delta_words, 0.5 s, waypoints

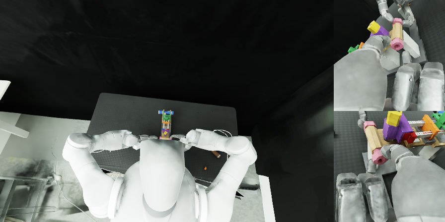R 54 1145 315, -93 22 30, 0 -80 60, 19, tips -40 -83 194, -38 -109 194, -21 -77 97, -3 -80 91, 17 -87 79. L -51 1135 311, 100 3 -6, -3 100 -4, 33, tips -46 79 195, -43 120 195, -20 80 100, 0 82 92, 19 85 84. Camera 1242, 2 90 43, 100 -2 0

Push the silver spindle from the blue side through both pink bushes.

R left 5 down 1 away 1 ccw 1 tipleft 2 close 19t500500500m500500500 L right 0 tipaway 0 open 2t500500500r500500500l500500500
